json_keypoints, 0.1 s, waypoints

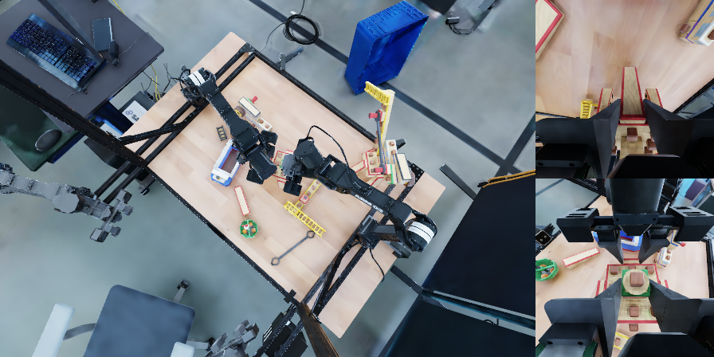R -21 -61 198, -12 66 -74, 91 37 19, 31. L -37 -1 151, 29 -24 -93, 91 38 18, 31. Camera -271 -193 1109, 18 16 -97, 65 -76 0
{"right": {"points": [-6.8, -140.6, 286.8, -44.4, -70.6, 193.4, 2.0, -51.4, 203.0]}, "left": {"points": [-70.9, 28.0, 262.3, -13.4, 8.9, 155.6, -59.9, -10.4, 146.3]}}

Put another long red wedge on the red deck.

{"right": {"points": [-7.0, -139.4, 287.7, -30.6, -62.6, 198.0, -12.4, -55.1, 201.9]}, "left": {"points": [-71.2, 26.7, 263.0, -27.6, 2.0, 153.5, -45.8, -5.6, 149.8]}}
